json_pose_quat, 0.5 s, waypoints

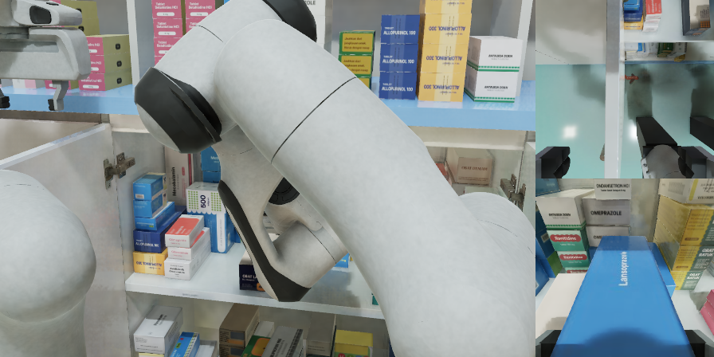R 570 11 132, 79 1 -61, 0 -100 0, 75. L 266 386 436, -1 0 -100, 0 -100 0, 78. Camera -450 -141 563, 93 20 -29, 21 -98 0
{"right": {"position": [0.570, 0.011, 0.132], "rotation": [0.003, -0.898, -0.001, -0.440], "gripper": 0.075}, "left": {"position": [0.266, 0.386, 0.436], "rotation": [0.001, -1.000, -0.001, 0.004], "gripper": 0.078}}

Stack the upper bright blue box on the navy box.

{"right": {"position": [0.563, 0.068, 0.129], "rotation": [0.013, -0.897, -0.026, -0.441], "gripper": 0.072}, "left": {"rotation": [0.001, -1.000, 0.000, -0.001]}}
